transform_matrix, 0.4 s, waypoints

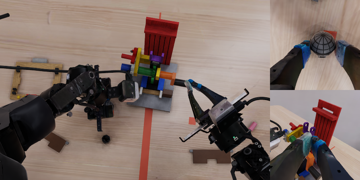R 313 -82 211, 75 66 5, 64 -75 17, 0. L 304 104 20, 4 -20 -98, -98 -18 0, 32. Camera 45 9 909, 33 3 -94, 9 -100 0
right matrix: -0.151 0.644 0.750 0.313 0.093 -0.746 0.660 -0.082 0.984 0.170 0.052 0.211; gripper: 0.000
left matrix: 0.175 -0.984 0.036 0.304 -0.964 -0.179 -0.196 0.104 0.199 -0.001 -0.980 0.020; gripper: 0.032

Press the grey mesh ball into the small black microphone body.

right matrix: -0.183 0.671 0.719 0.281 0.126 -0.709 0.694 -0.083 0.975 0.218 0.046 0.195
left matrix: 0.186 -0.981 0.053 0.301 -0.958 -0.193 -0.212 0.101 0.218 -0.011 -0.976 0.038; gripper: 0.000
